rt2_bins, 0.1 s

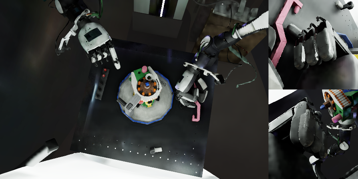R 390 -138 209, 10 60 -79, -66 -55 -51, 90, tips 12 132 73, 16 14 81, 16 74 8, 35 72 0, 52 73 -14. L 435 217 13, 36 42 -83, 74 -67 -2, 22, tips 32 -93 68, 30 -43 69, 20 -72 11, 36 -69 -3, 50 -67 -14. Camera 735 22 1182, -25 -5 -97, -22 98 0

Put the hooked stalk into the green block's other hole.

0 128 128 128 128 128 128 0 128 128 128 128 128 128 128 128 128 128 128 128 128 128 128 128 128 126 128 128 128 221 128 128 128 128 128 128 128 128 128 128 128 128 128 128 128
